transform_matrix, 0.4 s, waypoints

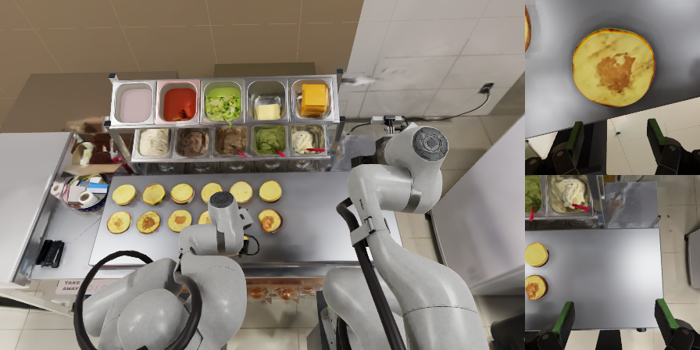R 350 -356 394, 46 0 -89, 1 -100 1, 85. L 211 99 49, -11 3 -99, -25 -97 0, 70. Camera -184 -38 1189, 54 1 -84, -1 -100 -2
right matrix: 0.885 0.010 0.465 0.350 0.013 -1.000 -0.003 -0.356 0.464 0.009 -0.886 0.394; gripper: 0.085
left matrix: 0.962 -0.252 -0.109 0.211 -0.251 -0.968 0.030 0.099 -0.113 -0.002 -0.994 0.049; gripper: 0.070

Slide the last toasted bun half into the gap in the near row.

right matrix: 0.886 0.016 0.464 0.350 0.016 -1.000 0.003 -0.354 0.464 0.004 -0.886 0.394
left matrix: 0.962 -0.251 -0.111 0.212 -0.249 -0.968 0.031 0.100 -0.116 -0.002 -0.993 0.010
